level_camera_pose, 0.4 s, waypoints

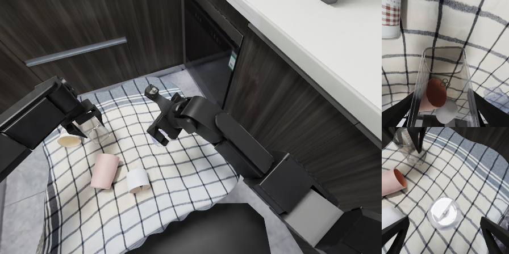R -89 436 275, -61 71 35, 48 -2 87, 98. L -334 514 286, 19 97 -17, 73 -2 68, 62. Base. Camera 615, 0 87 50, 100 0 0
R478609319439571535548498587098 L416629322519597483573498568062 B500500500

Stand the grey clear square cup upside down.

R478609319440572535548498588100 L419636326530592473569498572056
